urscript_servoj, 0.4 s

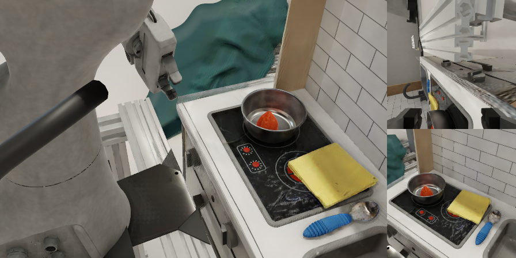R joints 67 39 0 -130 -35 108 -45, 211 242 59, 22 -86 -45, 0 46 -89, 58. Camera 49 -328 521, 24 68 -70, 94 -33 0
servoj([1.1652, 0.6822, -0.0011, -2.2724, -0.6108, 1.8916, -0.7891])
rq_move(66)

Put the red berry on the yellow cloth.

servoj([0.9846, 0.3252, -0.0429, -2.6307, -0.8079, 2.3488, -0.8940])
rq_move(67)
